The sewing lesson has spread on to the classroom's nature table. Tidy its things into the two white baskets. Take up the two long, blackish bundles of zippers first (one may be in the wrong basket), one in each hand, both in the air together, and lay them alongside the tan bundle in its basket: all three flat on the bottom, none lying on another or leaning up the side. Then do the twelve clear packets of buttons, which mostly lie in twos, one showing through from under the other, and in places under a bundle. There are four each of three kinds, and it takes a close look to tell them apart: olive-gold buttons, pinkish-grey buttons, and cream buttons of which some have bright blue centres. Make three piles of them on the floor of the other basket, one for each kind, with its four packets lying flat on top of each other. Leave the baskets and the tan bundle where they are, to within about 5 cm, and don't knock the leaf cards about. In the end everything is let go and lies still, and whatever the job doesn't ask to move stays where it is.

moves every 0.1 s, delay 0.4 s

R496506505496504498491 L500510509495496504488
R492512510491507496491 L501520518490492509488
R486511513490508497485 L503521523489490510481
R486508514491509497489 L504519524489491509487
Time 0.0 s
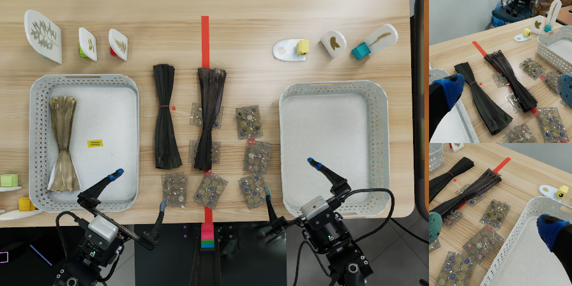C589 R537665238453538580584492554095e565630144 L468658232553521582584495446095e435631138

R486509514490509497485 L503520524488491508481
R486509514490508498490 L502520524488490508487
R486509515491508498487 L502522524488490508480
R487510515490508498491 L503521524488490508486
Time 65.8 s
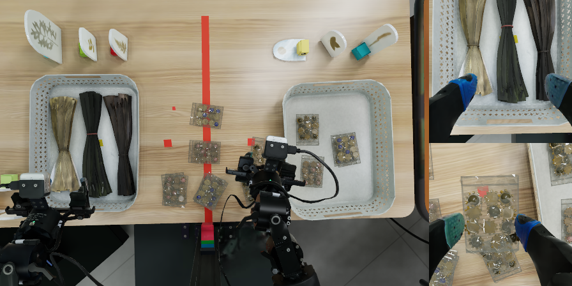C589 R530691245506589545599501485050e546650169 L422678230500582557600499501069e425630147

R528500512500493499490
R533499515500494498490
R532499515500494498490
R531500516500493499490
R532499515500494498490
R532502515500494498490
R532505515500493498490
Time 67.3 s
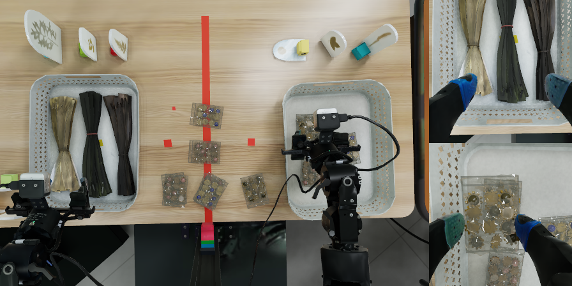C589 R560697259500589546600497507050e561645180 L422678230500582557600499501069e425630147

R499512502
R498510501
R498509501
R498509501
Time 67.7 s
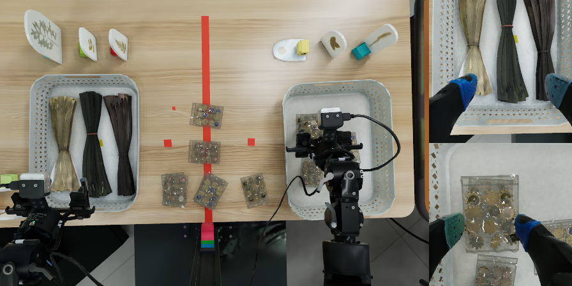C589 R564703260501589546600496506050e561645182 L422678230500582557600499501069e425630147

R497507501
R496506500
R496506501
R496504501500499501520
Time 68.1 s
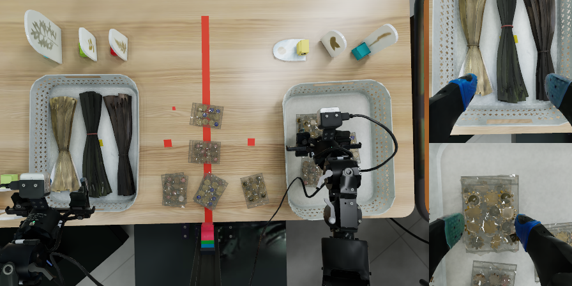C589 R564706261501589546600496506050e560645183 L422678230500582557600499501069e425630147

R496502501500499501520
R496501501500499501517
R496501501
R496501500
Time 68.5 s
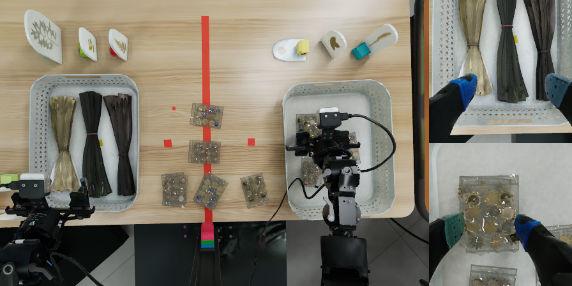C589 R565708261501589546600496506050e560645184 L422678230500582557600499501069e425630147

R496501500
R497501500
R498501500
hold
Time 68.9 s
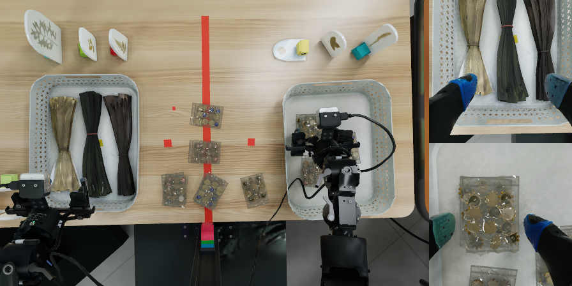C589 R564708261500589546600497506068e560645184 L422678230500582557600499501069e425630147

hold
hold
R500477500
R500454500
